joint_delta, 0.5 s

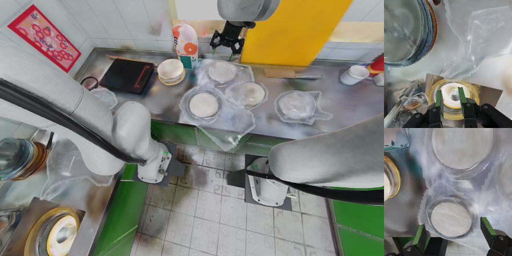R joints 5 4 22 -119 11 129 27, 509 -7 458, 2 21 -98, -9 -97 -21, 88. L joints 76 5 38 -120 -6 131 102, -231 843 457, -3 13 -99, 29 -95 -13, 29. Camera -91 10 924, 37 14 -92, 16 -98 -9

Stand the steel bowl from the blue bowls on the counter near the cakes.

L439477443413520690436499
